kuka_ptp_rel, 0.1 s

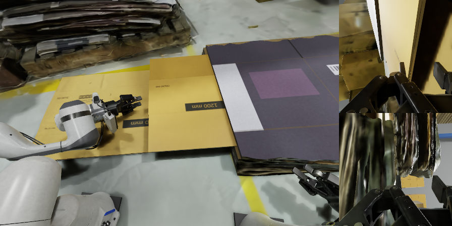R joints 19 -59 -125 -155 5 111 -45, 213 -420 130, 64 76 4, 2 -6 100, 48. L joints -80 -82 110 -153 -43 178 62, 482 223 88, 56 -78 -26, -7 27 -96, 45. Camera 72 -10 684, 51 10 -86, 11 -99 -5

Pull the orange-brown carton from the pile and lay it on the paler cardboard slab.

R: PTP_REL {A1 0.06, A2 0.08, A3 -0.05, A4 0.03, A5 0.07, A6 -0.04, A7 -0.06}
R: GRIP(48.5)
L: PTP_REL {A1 -0.01, A2 0.04, A3 -0.04, A4 -0.01, A5 -0.15, A6 -0.02, A7 0.12}
L: GRIP(45.3)
